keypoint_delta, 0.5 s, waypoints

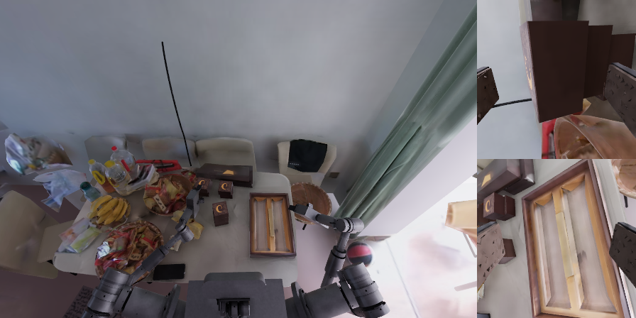R 295 1047 555, -36 72 59, 82 55 -17, 78. L -256 1172 759, 19 34 92, -7 94 -33, 78. Camera 1303, -1 75 66, 100 1 0

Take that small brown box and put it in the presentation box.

R500500500 L509514542498505498498497502
